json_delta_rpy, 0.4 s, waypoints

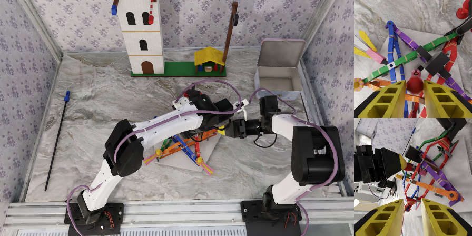R 265 -148 110, 8 95 -29, 49 -29 -82, 23. L 279 -18 113, 38 28 -88, 55 -84 -3, 22. Camera -152 2 953, 49 1 -87, -1 -100 -2

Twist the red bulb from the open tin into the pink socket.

{"right": {"position": {"x": 0.0, "y": 0.0, "z": 0.1}, "rotation": {"roll": 0.1, "pitch": 0.0, "yaw": 0.0}}, "left": {"position": {"x": 3.6, "y": 0.9, "z": -6.8}, "rotation": {"roll": 0.4, "pitch": -0.9, "yaw": -0.5}, "grip": 0.00}}
